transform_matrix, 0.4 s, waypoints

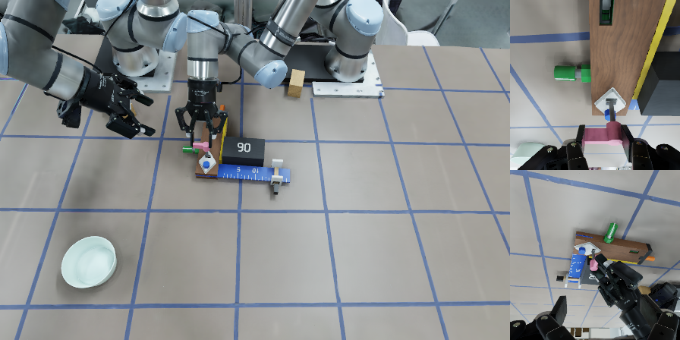R 409 -209 217, -13 66 -74, -98 -19 0, 87. L 390 -109 92, 62 -5 -78, 6 100 -2, 45. Camera 891 -2 803, -51 5 -86, 1 100 5
right matrix: 0.139 -0.982 -0.131 0.409 -0.730 -0.190 0.657 -0.209 -0.669 0.004 -0.743 0.217; gripper: 0.087
left matrix: -0.783 0.057 0.619 0.390 0.031 0.998 -0.053 -0.109 -0.621 -0.022 -0.784 0.092; gripper: 0.045

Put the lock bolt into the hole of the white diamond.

right matrix: 0.139 -0.982 -0.130 0.409 -0.730 -0.190 0.657 -0.209 -0.670 0.004 -0.743 0.217
left matrix: -0.784 0.057 0.618 0.389 0.033 0.998 -0.051 -0.108 -0.620 -0.020 -0.785 0.086; gripper: 0.005
